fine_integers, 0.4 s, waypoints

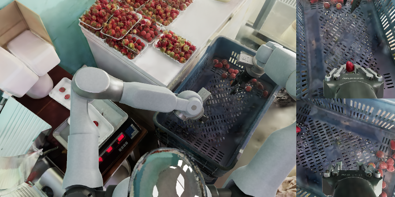R 526 -366 232, 4 20 -98, 96 -28 -2, 43. L 383 -213 220, 18 -36 -91, -74 -66 12, 24. Camera -30 22 1277, 44 2 -90, 0 -100 -2
52554,-36556,23160,-23922,-17990,-2314,4324,38347,-21263,22009,26001,-11306,4572,2418

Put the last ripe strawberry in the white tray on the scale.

52548,-36571,23167,-23946,-17983,-2334,4416,37168,-8588,30652,26434,-11228,4422,2324
